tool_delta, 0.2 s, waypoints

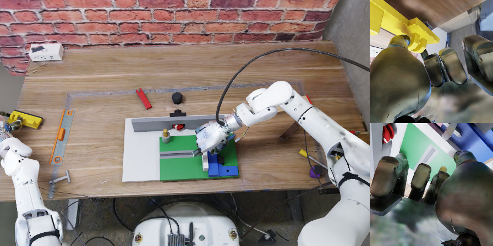R 78 1014 436, -2 97 -24, 100 3 4, 25, tips 42 -143 239, 43 -176 239, 32 -140 150, 53 -143 142, 67 -149 120. L -691 1074 619, 5 70 71, -97 -12 19, 29, tips -6 147 237, -7 188 237, 4 149 142, 22 154 132, 41 162 118. Camera 1123, 0 88 48, 100 0 0

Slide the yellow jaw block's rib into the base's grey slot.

R500500500500500500502t500499500i500500500 L486503486500500500471i500500500
